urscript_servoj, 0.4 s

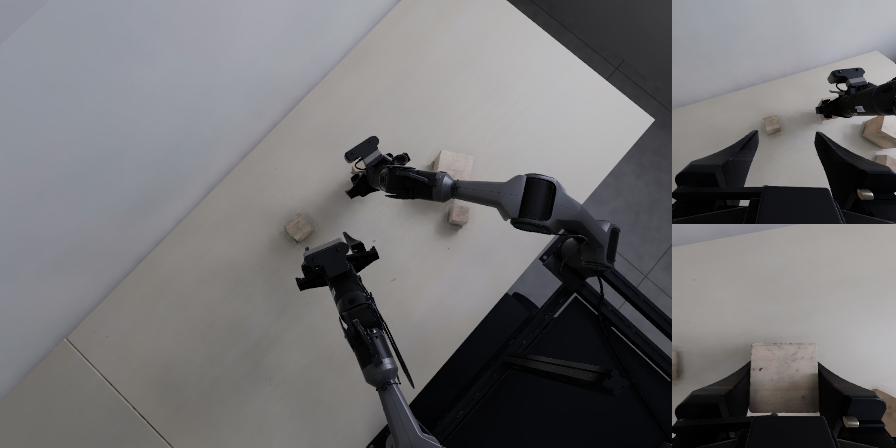R joints 30 133 -103 -21 50 53, 484 -96 66, 39 -9 -91, -21 -98 1, 60. L joints -24 92 -67 -1 23 -1, 411 115 236, 67 -31 -67, -40 -92 3, 75. Camera 297 211 1321, 12 -13 -98, -71 -70 0
servoj([0.5175, 2.3220, -1.7917, -0.3581, 0.8640, 0.9294]) # right
rq_move(101) # right
servoj([-0.4223, 1.6026, -1.1615, -0.0219, 0.3931, -0.0107]) # left
rq_move(63) # left

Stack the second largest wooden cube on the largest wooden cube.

servoj([0.3989, 2.0159, -1.5128, -0.1514, 0.8325, 0.4310]) # right
rq_move(204) # right
servoj([-0.4086, 1.6387, -1.1252, -0.1596, 0.3042, 0.0981]) # left
